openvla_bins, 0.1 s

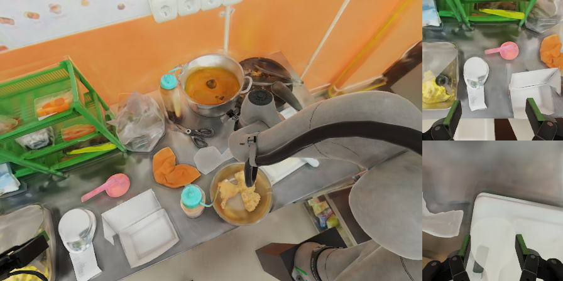R 139 24 913, 0 43 90, 73 -62 30, 67. L -388 215 444, -18 -4 98, 91 -37 15, 90. Camera 878, 0 -41 -91

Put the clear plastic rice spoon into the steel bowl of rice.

129 124 117 128 128 128 77 128 128 128 128 128 128 253
